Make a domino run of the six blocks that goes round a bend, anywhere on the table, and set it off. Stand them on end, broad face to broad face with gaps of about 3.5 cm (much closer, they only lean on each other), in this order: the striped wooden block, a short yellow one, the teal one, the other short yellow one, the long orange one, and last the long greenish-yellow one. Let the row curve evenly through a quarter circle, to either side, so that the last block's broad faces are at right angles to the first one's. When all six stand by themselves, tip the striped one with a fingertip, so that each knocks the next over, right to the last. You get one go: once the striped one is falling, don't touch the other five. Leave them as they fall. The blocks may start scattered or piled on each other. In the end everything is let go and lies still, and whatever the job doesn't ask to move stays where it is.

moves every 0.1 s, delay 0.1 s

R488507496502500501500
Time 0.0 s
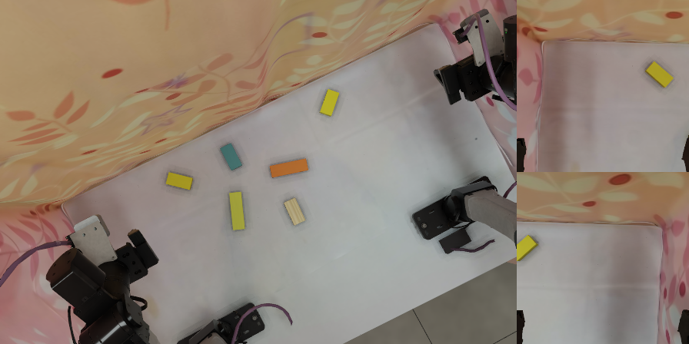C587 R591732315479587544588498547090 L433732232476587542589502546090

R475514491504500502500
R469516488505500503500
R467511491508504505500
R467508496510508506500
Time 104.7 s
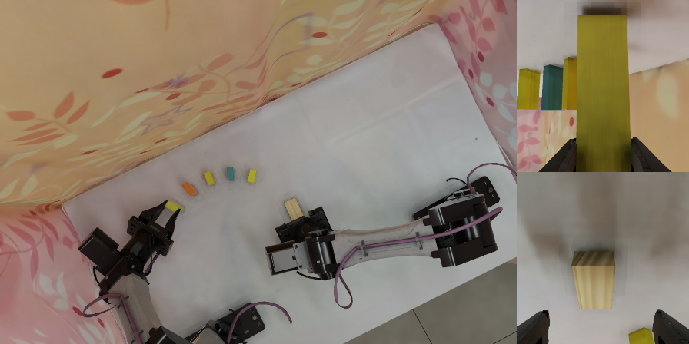C587 R521796240486595529410500457060 L451788249545556570416501554027

hold
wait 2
R499502503 L501502501
R499504505 L502503503500499501490
R498508507 L502505503
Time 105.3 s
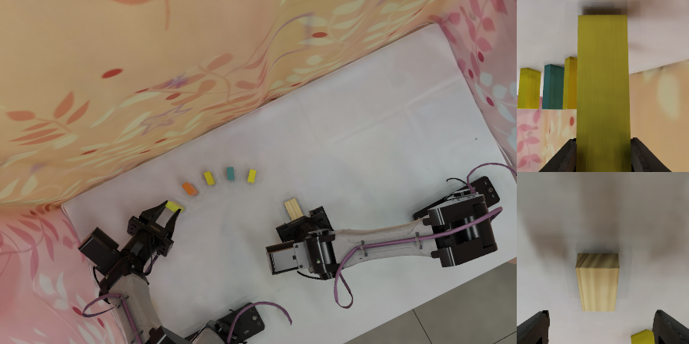C587 R521797240487595529410501457060 L451788249545556570415501553027

R496510508499501501500 L501507502
R494514507 L503508500
R494516505 L504507498
R495518502 L505507498
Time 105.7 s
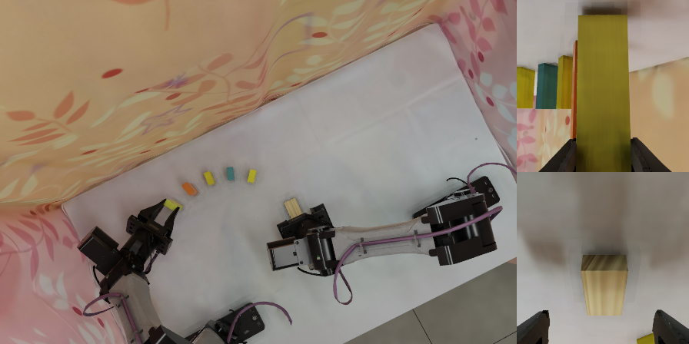C587 R522799242487595529409500459060 L450788250544555571415501552027

R495518501 L505506498
R496518501 L505506498
R497518501 L503505498
R498518502 L500503499
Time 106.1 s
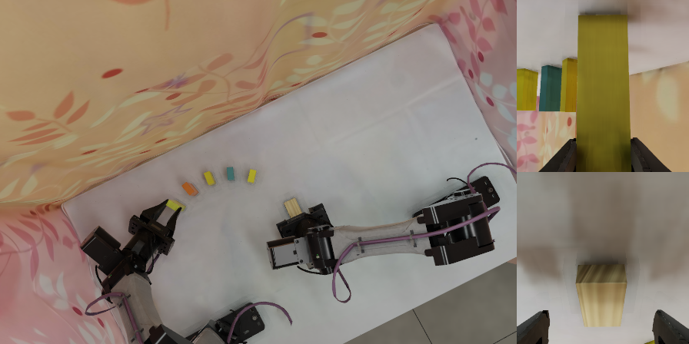C587 R521801242486595529409499459060 L451789249545555571415501553027

R499519502 L499502499
R498516502 L500502499
R498513501 L500502499
R497510501 L500502499
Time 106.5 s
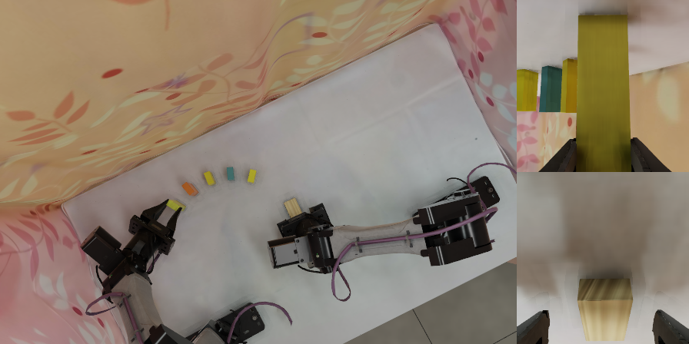C587 R522804242486595529409499458060 L451789250544555571415501553027

R498510501 L500502498
R498510502 L500502498
R499510502 L500502498
R499508502 L499502499
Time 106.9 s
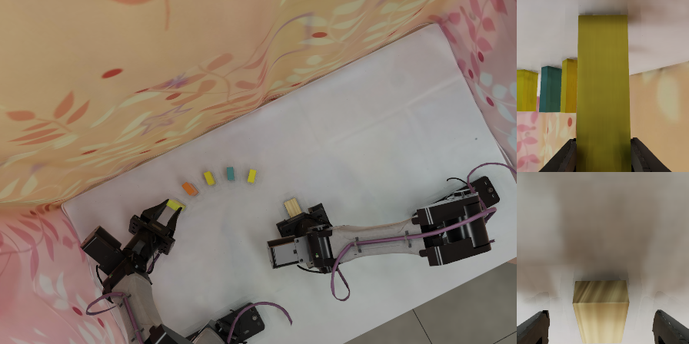C587 R521805242486595529409499458060 L451789250544555571415501553027

R499505501 L499502499
R499502500
hold
hold
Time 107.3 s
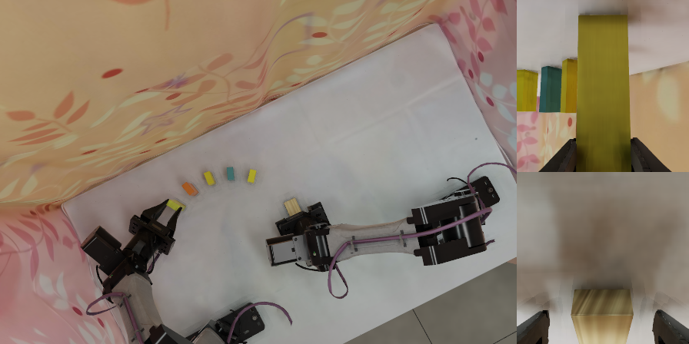C587 R521806243486595529409500458060 L451789250544555571415501553027

hold
hold
R500500499500500499460 L500501500499500501534
R500500499500500499460 L500500500499500501534
R500499500500500499475 L500498501500501500523
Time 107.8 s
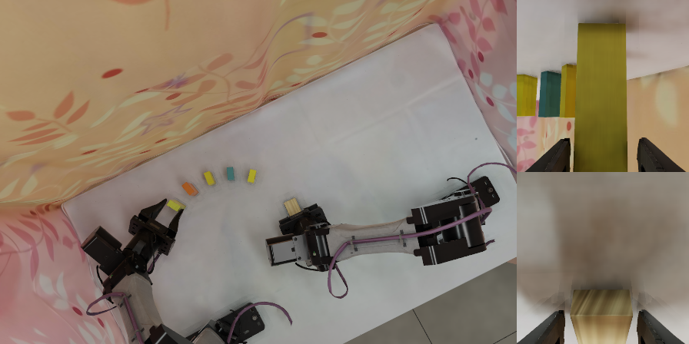C587 R521806243486595529409500458029 L451791249542558569414500552059

R500499499500500499488 L501493502
R500499499500500499488 L501484503503501498500
R500499499500500499488 L500477503503501499500
L499472504504501500500
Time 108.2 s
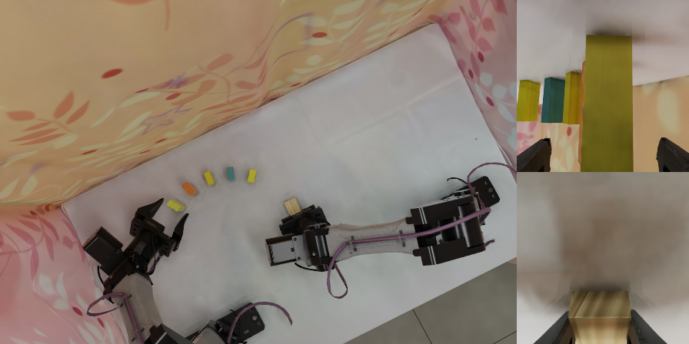C587 R521806243487595529409501458029 L451791248543559568414503552060

L498471503501501502500
L499476501498501502500
L500480499495501502500
L501484498495502502500
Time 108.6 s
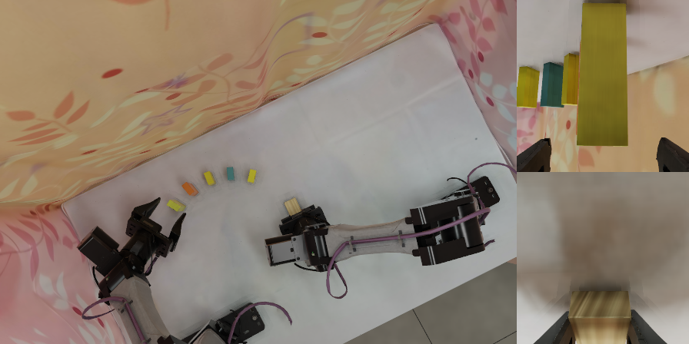C587 R521806242487595529409501458029 L451785248542561568414502552060

L500485499496503503500
L499485500496504504500
L498484502497505505500
L498486502499504504500
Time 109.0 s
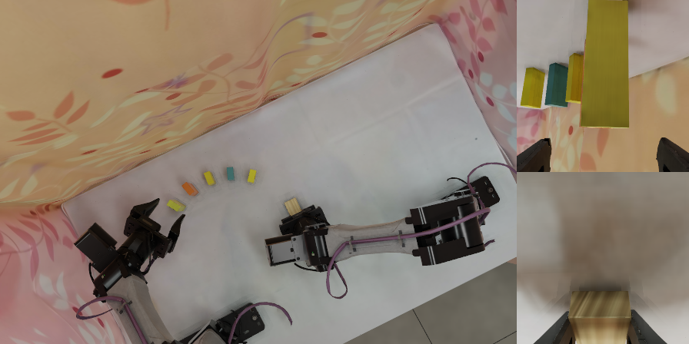C587 R521806242488595529409501458029 L450782248541566563415503553060

L499490501500503502500
L501493500
L500493501
L499492503
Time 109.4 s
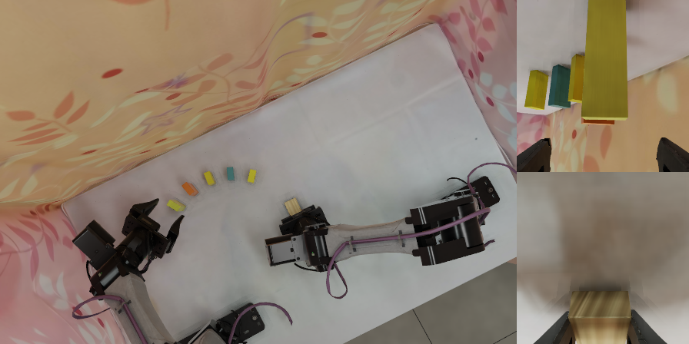C587 R521806242488595529409501458029 L450782247541569560416503555060

L499492504503501501500
L499492504
L500494503
L500495502
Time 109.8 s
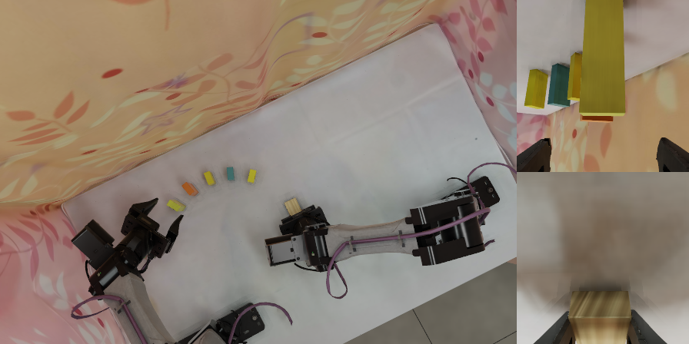C587 R521806242488595529409501458029 L450781248541569560417502555060

L501496501
L501497501
L501497501
hold
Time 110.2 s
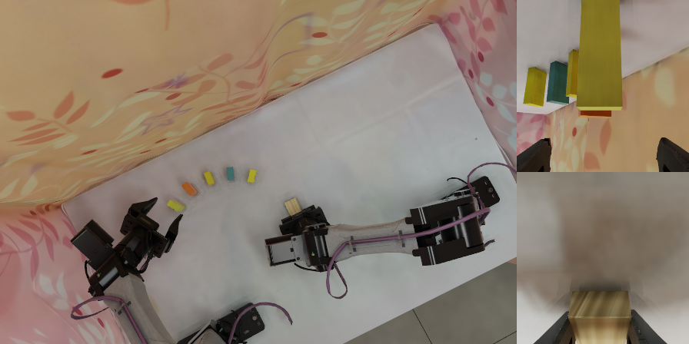C587 R521806242488595529409501458029 L450780248541568561417500556060

R499490502495500499490 L500497499498504501500
R498480502491500497490 L499496498495508503500
R498479502485505494490 L499497496493511504500
R501480501481508492490 L501504491489513504500
